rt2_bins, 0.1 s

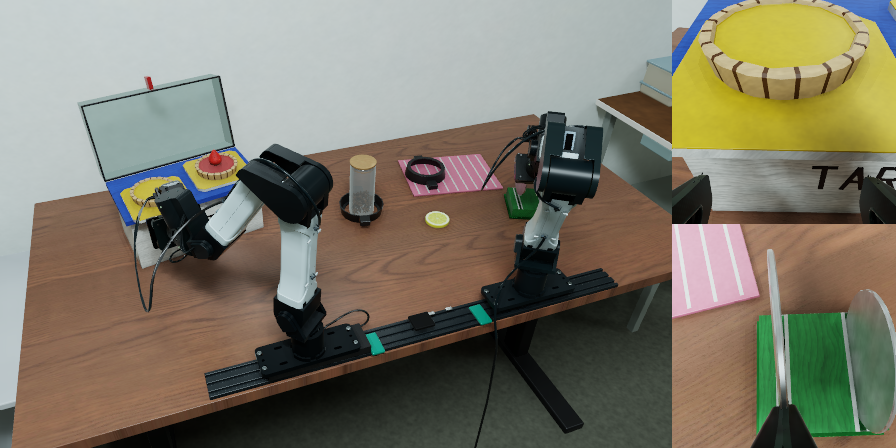R 272 -417 130, 64 -31 -71, -43 -90 1, 3. L 348 455 155, 92 18 -34, 19 -98 -1, 68. Camera -728 453 922, 75 -27 -61, -33 -94 0

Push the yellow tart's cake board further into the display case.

0 127 128 127 127 128 125 255 132 128 128 128 129 127 62
